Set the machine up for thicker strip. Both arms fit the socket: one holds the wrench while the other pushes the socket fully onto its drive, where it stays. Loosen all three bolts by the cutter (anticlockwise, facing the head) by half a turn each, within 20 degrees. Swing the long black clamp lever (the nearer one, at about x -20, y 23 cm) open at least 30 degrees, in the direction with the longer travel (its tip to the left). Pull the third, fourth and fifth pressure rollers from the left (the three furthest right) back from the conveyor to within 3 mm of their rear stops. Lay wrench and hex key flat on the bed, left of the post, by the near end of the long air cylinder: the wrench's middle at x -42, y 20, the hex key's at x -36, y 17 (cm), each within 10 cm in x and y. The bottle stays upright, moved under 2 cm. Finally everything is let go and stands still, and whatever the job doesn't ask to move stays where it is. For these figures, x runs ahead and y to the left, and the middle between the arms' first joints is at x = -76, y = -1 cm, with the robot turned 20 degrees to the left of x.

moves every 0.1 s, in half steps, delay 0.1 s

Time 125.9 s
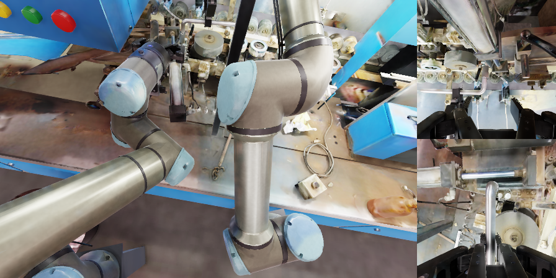C562 R510604416500599488490512599015 L479597379514531594401500515060

R499492453503564501490
R492500436500584500490
R485494440502584499490
R474496444500584500490
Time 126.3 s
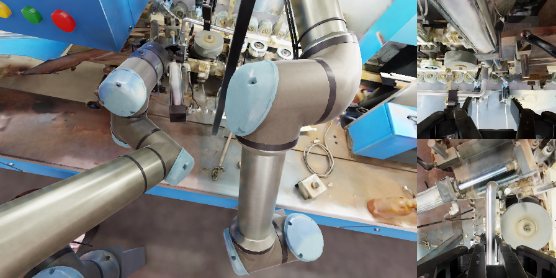C562 R509603408496599489529512595015 L479597379514531594401500515060

R468494445499584498490
R458494452499584498490
R454494457499584498490
R468496474499552498490
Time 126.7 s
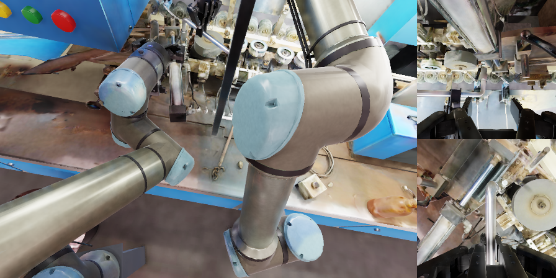C562 R503603399492599492573511567015 L479597379514531594401500515060

R487496489500522500490
hold
hold
hold
